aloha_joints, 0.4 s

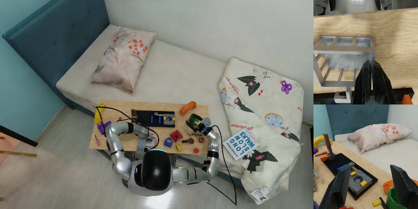R joints -16 -73 0 13 65 4 57, 333 -214 289, 67 74 0, 74 -67 0, 60. L joints -94 43 -106 -6 15 -22 -47, 226 71 122, 0 0 -100, 11 99 0, 4. Camera -105 -14 1226, 48 1 -87, 6 -100 2
[-1.632, 0.747, -1.856, -0.104, 0.253, -0.385, -0.820, 0.05, -0.288, -1.281, -0.007, 0.232, 1.126, 0.070, 0.987, 0.76]

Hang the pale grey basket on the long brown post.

[-1.659, 0.838, -1.795, -0.140, -0.108, -0.027, -0.956, 0.00, -0.288, -1.281, -0.007, 0.232, 1.126, 0.070, 0.987, 0.76]
